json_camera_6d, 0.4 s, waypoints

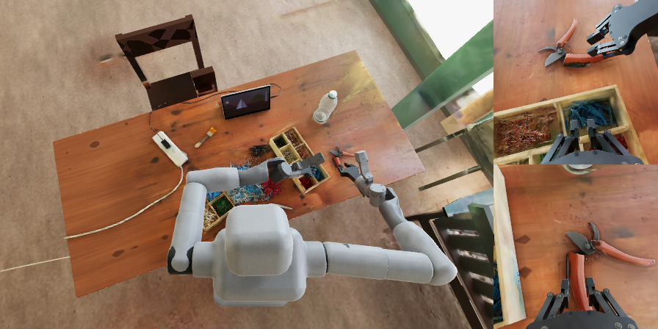R 461 5 1272, -22 -47 86, 96 -27 9, 22. L 309 18 1239, 70 -5 71, 36 89 -29, 12. Camera 1271, 0 -31 -95
{"right": {"position": [0.461, 0.005, 1.272], "rotation": [-0.187, -0.842, -0.505, 0.958, -0.269, 0.094], "gripper": 0.022}, "left": {"position": [0.309, 0.018, 1.239], "rotation": [0.614, -0.459, -0.643, 0.361, 0.887, -0.289], "gripper": 0.012}}

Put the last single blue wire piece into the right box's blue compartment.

{"right": {"position": [0.461, 0.004, 1.272], "rotation": [-0.188, -0.842, -0.505, 0.958, -0.270, 0.094], "gripper": 0.023}, "left": {"position": [0.154, 0.013, 1.243], "rotation": [0.723, -0.380, -0.577, 0.247, 0.922, -0.297], "gripper": 0.011}}
